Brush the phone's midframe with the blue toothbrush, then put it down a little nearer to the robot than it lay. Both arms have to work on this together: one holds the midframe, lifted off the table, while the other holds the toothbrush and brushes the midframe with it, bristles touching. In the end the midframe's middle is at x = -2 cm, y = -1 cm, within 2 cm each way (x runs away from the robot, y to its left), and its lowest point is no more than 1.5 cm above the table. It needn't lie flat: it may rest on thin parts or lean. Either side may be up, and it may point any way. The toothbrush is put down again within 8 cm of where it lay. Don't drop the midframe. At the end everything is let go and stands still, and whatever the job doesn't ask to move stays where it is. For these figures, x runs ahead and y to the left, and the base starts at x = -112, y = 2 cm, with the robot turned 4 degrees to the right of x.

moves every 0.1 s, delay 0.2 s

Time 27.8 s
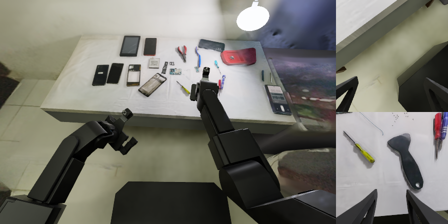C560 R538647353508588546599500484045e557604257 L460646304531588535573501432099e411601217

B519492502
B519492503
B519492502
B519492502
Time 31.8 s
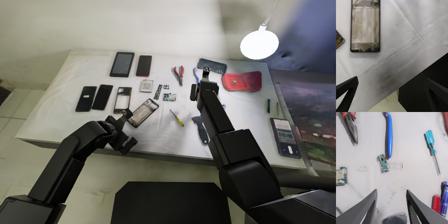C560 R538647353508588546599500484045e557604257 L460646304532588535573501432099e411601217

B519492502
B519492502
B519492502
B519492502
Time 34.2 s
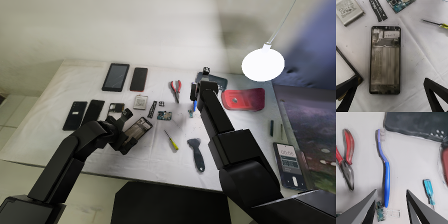C560 R538647353508588546599500484045e557604256 L460646304532588535573501432099e410601217

B505497501
hold
hold
hold
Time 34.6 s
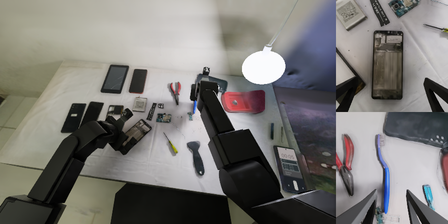C560 R538647353508588546599500484045e557604258 L460646304532588535573501432099e411601218

hold
R498504504495499501500 L499505502494500505500
R495509509490498502500 L498511504488500511500
R496510513490498502493 L501512511489500510500
R496512511491498501493 L504513510490499508500
R497518503491499501494 L500518504490499507500
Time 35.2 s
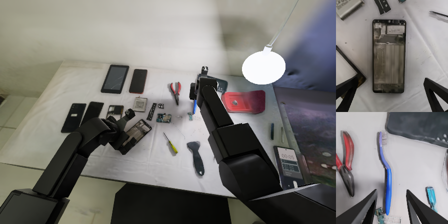C560 R537648356505592539599500487042e558601263 L459648305521595524573501431099e412602223

R496520500492499501500e502488517 L501519503492500505500
R495518499495499501500e502491513 L500518502495499504500
R499515500498498498500 L501516501498499502500e498497509
R502513498 L502513499e496496507
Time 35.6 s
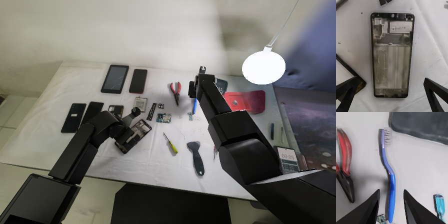C560 R535654358503595531599501488037e558597269 L458655306512598514573501432099e415603229

R502512497 L497510500
R500509498 L494509502
R500507499 L495509502
R499505499 L496507501
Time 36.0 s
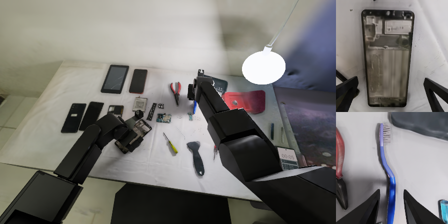C560 R536659358504595530599500488037e558596271 L460659306513598514573500432099e415602231

R498505499e504495506 L496506502
R498505500e504494506 L497506502
R503504501 L497506502
R504504499 L498505501
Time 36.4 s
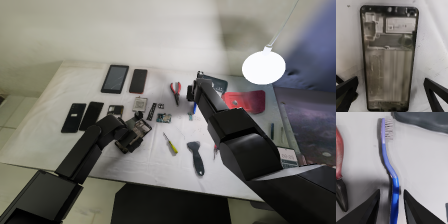C560 R535661358502595530599502488037e558595272 L459661306513598514574500432099e415602231

R503503499 L498503501e497497506
R503501499 L498501502e496496506
R502501499 L496501502
R502500500 L496500502
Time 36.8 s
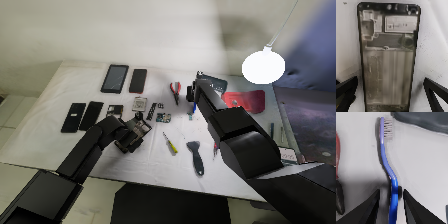C560 R535662358503595530599501488037e558595273 L460662305512598514573500432099e415602232

R502500500 L497501501
L497500501
L498500501
hold
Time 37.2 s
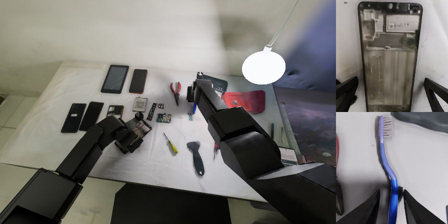C560 R536662358503595530599501488037e558595273 L459662306512598514573501432099e414602232

hold
hold
hold
R500499500500500500485 L500499500500500500485
R500499500500500500485 L500499500500500500484
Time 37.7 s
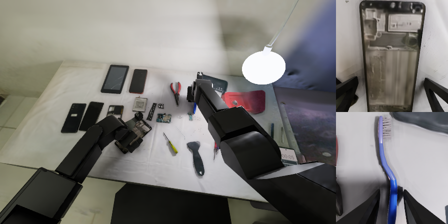C560 R536662358503595530599501488037e558595273 L459662306512598514574501432099e414602233

R500499500500500500493 L500499500500500500492
hold
hold
hold
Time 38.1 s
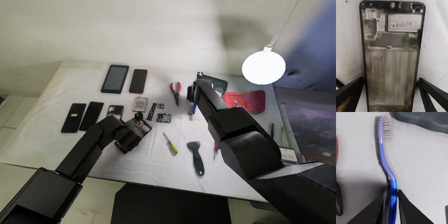C560 R536662358503595530599501488021e558595273 L459662306512598514574501432083e414602233

R500499500500500500488 L500499500500500500480
R500499500500500500488 L500499500500500500480
R500499500500500500494 L500499500500500500490
L500499500499500500491
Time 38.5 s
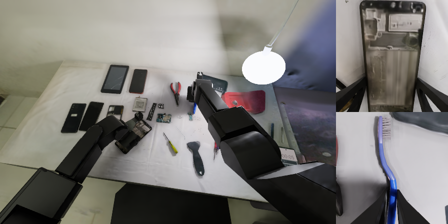C560 R536662358503595530599501488012e558595273 L459662306512598514574501432073e414602233

L500499500500500500491
L500499501500500500491
R500499500500500500488
R500499500500500500488
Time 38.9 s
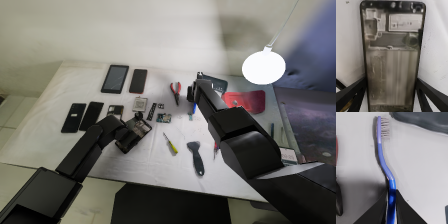C560 R536662358503595530599501488012e558595273 L459662306512598513574500432073e414602233

R500499500500500500489
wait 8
R500494499500500501490 L500495500
R500489499500500502490 L500491500
R500486499501499503490 L501487500501499498490
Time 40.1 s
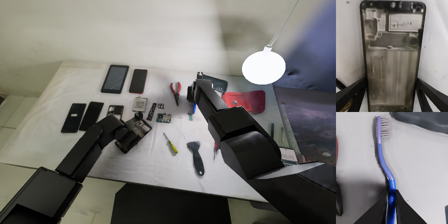C560 R536662357503596529599501488012e559595273 L459662306511599513574500432073e414602233

R499486498501499504490 L502485500502498497490
R498489494501499505490 L500484501502497497490
R498489494501499506490 L501485499501497497490
R499489492501499506490 L501487497501497497490
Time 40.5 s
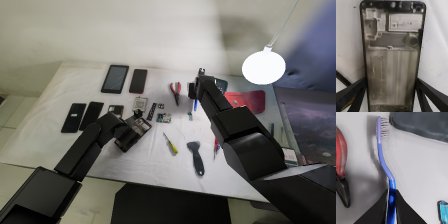C560 R536656358499595530599504490012e561596271 L459658307513598513575499434073e414602233

R499488491501498506490 L502486497502497497490e492496495
R498488486501498507490e514508483 L503486498502496496490e492496496
R498488483502499507490e514509480 L503486499502498497490
R498487478503498506490 L507486500501496495490
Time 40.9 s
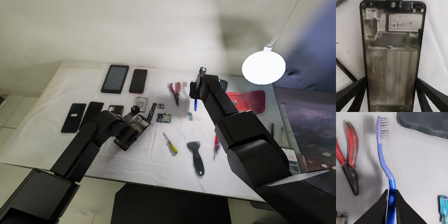C560 R534652355489595530599514493012e564598266 L458654308516598515579497439073e413601232

R491487473502497508490 L510486500501495494490
R490486470502497509490 L511486502502494494490
R492485470502497510490 L516486502502493492490
R493485469502498510490 L517486503502492491490e504501497
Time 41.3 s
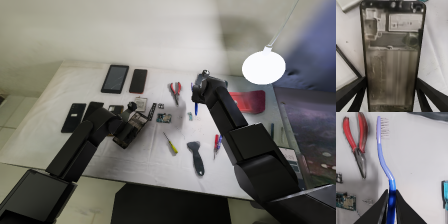C560 R532648345480593531597522497012e568603257 L459650309519597517583494445073e412601231

R495486467502498509490 L516486503502492492490e503500498
R492486465502498510490 L516486503502493493490
R493487465502498510490 L516484506503492491490
R493487466503498510490 L520484508503491490490
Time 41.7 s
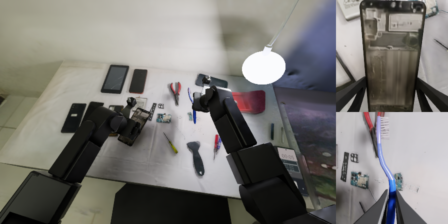C560 R528644333466589531594535501012e570607244 L463647311525595521589486456073e416603231

R494488467502498509490 L520485507502490490490
R494490468502498509490e510502469 L521485507502489489490e515505496
R494490471502498509490e511500471 L522484507503488488490e515505496
R495493472501497507490 L521485508503489490490
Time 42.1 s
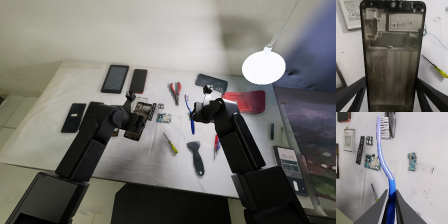C560 R524640320453582531587548505012e572609232 L470642316533590528592475470073e421605231

R490494473501497508490 L525485508503489488490
R488494474502498509490 L525484509503487487490
R487494472501498509490 L522485509502486487490
R486495472500498509490 L524485509503486487490
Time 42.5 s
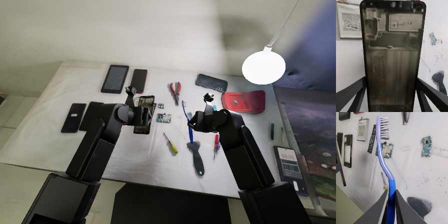C560 R520639310443576530582557511012e574610223 L477638321539584537592463485073e430608230

R484494474501498510490 L524485510503485487490
R482494474501498510490 L520487507502488489490
R480494473501498511490 L516489505502491491490
R478494474501498511490 L507493502501494495490
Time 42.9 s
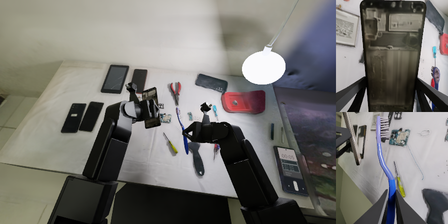C560 R514638300433569528574566515012e574610214 L485634325544576548586449501073e441611229

R478495474500498510490 L503495498500498497490e497499498
R477494476500497510490 L500497497e491498499
R477494478501498509490 L499496497
R477495479500498508490 L499495499
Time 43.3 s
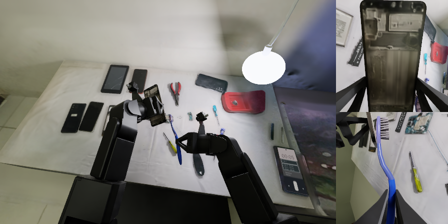C560 R506637291423558527563575520012e571609205 L487634326545574550583445506073e444611229

R477496479499498508490 L501494499
R478497482499497507490 L501495499
R479498484499498506490 L501497498
R484500490499500504490 L501500498e493498500
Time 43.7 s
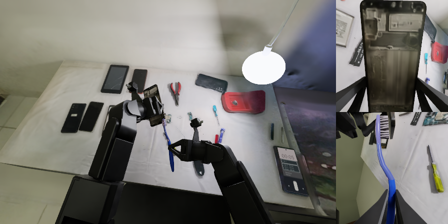C560 R498635286417550525555580523012e569609202 L487632327545573551583445505073e443611229

R486499492498500503490 L501501498e492498501
R487499497 L497500499
R489500502e497501507 L498499501
R490501507e498501512
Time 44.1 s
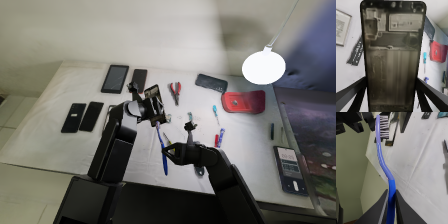C560 R495635285416548525553582523012e567609202 L488632326546573550583445505073e442611229

R491500512
R494500514
R494501511
R494499507
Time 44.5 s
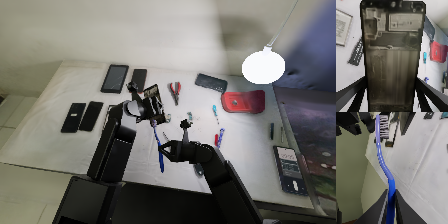C560 R492637288416549524554581523012e567610205 L487632326545573551583445505073e442611229

R494498506
R494498507
R495498506e501500509 Le494498502
R495497505e502499508 Le494498502
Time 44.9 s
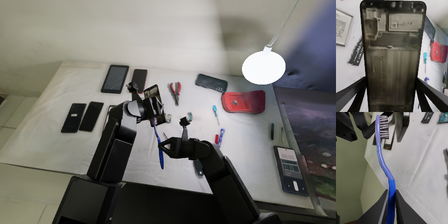C560 R492639291416549524554581522012e566610209 L487632326545573551583445505073e441611229

R498499502 L498499500
R502502502 L500497501
R502502502 L500497501
R502501502 L501497501
